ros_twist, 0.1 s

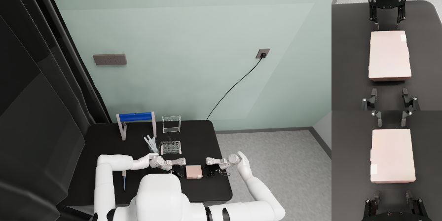R 333 -327 46, 0 65 -76, 100 0 0, 52. L 336 -143 45, 0 -71 -71, -100 1 0, 51. Camera -87 -31 1228, 66 0 -75, -2 -100 -1

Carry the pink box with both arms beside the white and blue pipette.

right_twist: {linear: {x: -0.003, y: -0.002, z: 0.001}, angular: {x: 0.00, y: 0.00, z: 0.00}}
right_gripper: {position: 0.051}
left_twist: {linear: {x: -0.010, y: -0.041, z: -0.048}, angular: {x: 0.00, y: 0.00, z: 0.00}}
left_gripper: {position: 0.052}
